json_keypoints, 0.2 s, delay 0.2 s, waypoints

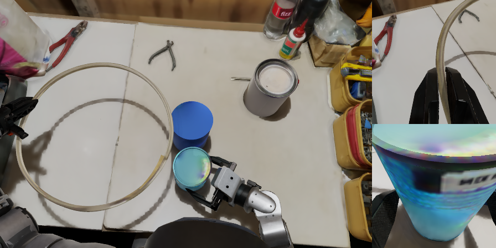R 198 16 67, 32 89 -34, 94 -34 -1, 82. L 283 398 186, 79 -29 -53, -34 -94 1, 7. Camera 98 29 732, 32 5 -95, 16 -99 0
{"right": {"points": [159.5, -90.6, 107.1, 150.1, 33.2, 67.2, 246.1, -2.0, 66.4]}, "left": {"points": [187.8, 433.4, 250.1, 278.3, 385.3, 186.2, 287.5, 410.8, 185.8]}}

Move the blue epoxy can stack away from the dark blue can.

{"right": {"points": [158.9, -91.0, 128.8, 167.6, 25.7, 87.9, 226.2, 4.5, 87.3]}, "left": {"points": [187.5, 433.8, 250.1, 279.3, 388.8, 186.5, 286.1, 407.6, 186.1]}}
